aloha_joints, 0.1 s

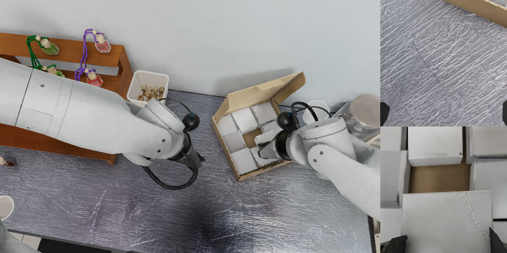R joints -38 -25 17 -117 101 52 -37, 409 -168 105, 35 19 -92, 48 -88 1, 56. L joints 156 53 -135 -126 -138 21 39, 340 59 140, 25 -18 -95, -58 -82 0, 82. Camera 106 9 815, 40 7 -91, 17 -99 0
[2.718, 0.932, -2.360, -2.201, -2.401, 0.364, 0.688, 0.99, -0.659, -0.443, 0.291, -2.045, 1.754, 0.905, -0.648, 0.68]

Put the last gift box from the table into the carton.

[2.718, 0.932, -2.360, -2.201, -2.401, 0.364, 0.688, 1.00, -0.696, -0.482, 0.274, -2.001, 1.623, 0.794, -0.577, 0.63]
